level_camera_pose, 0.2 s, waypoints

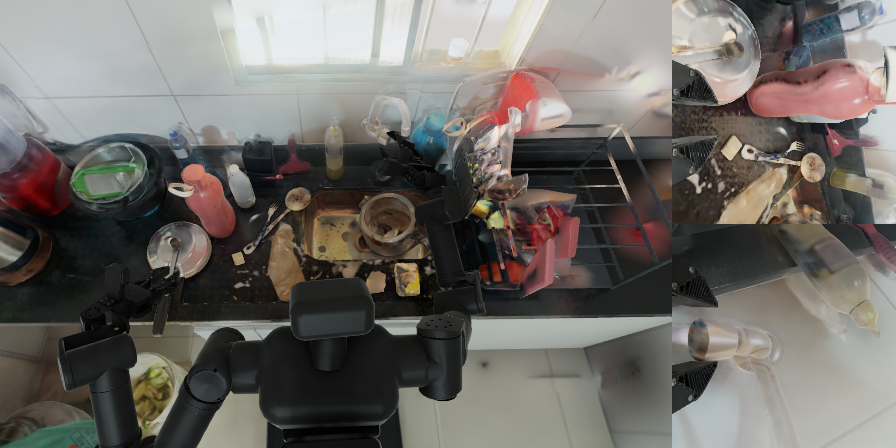R 172 977 821, -41 32 85, 33 -82 47, 51. L -452 981 357, 32 59 74, 93 -2 -38, 30. Camera 1185, 0 89 46, 100 0 0
R543744455459532585533418547051 L387745339532559574593498462030

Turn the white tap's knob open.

R542745456458531585534418546026
